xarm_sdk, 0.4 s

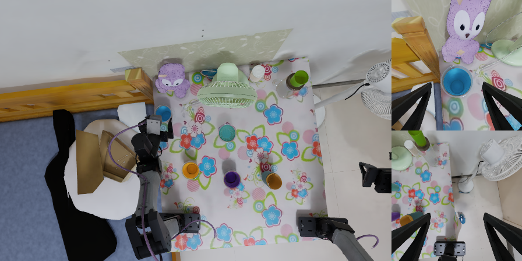R 276 -352 317, 50 -1 -87, 1 -100 2, 90. L 446 381 117, 85 -11 -52, -13 -99 1, 89. Camera 329 162 1057, 7 7 -99, 1 -100 -7
right.set_servo_cartesian([276.3, -352.4, 316.7, 178.8, -29.7, 1.4])
right.set_gripper_position(850)
left.set_servo_cartesian([445.7, 381.3, 116.9, 178.8, -58.5, -6.2])
left.set_gripper_position(846)

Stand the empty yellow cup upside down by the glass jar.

left.set_servo_cartesian([373.1, 359.9, 145.5, 178.6, -59.1, -15.1])
left.set_gripper_position(850)
